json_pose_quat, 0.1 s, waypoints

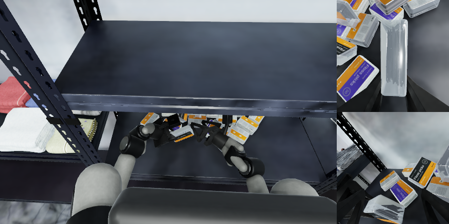R 437 -49 135, 71 70 -7, 56 -62 -54, 78. L 409 50 84, 29 -66 -69, -95 -29 -13, 29. Camera -33 41 783, 63 4 -78, 5 -100 -1
{"right": {"position": [0.437, -0.049, 0.135], "rotation": [0.428, -0.728, -0.074, -0.531], "gripper": 0.078}, "left": {"position": [0.409, 0.050, 0.084], "rotation": [0.184, 0.723, -0.568, 0.346], "gripper": 0.029}}

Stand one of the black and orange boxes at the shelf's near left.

{"right": {"position": [0.439, -0.048, 0.136], "rotation": [0.422, -0.731, -0.078, -0.530], "gripper": 0.079}, "left": {"position": [0.390, 0.065, 0.084], "rotation": [0.144, 0.714, -0.646, 0.227], "gripper": 0.000}}
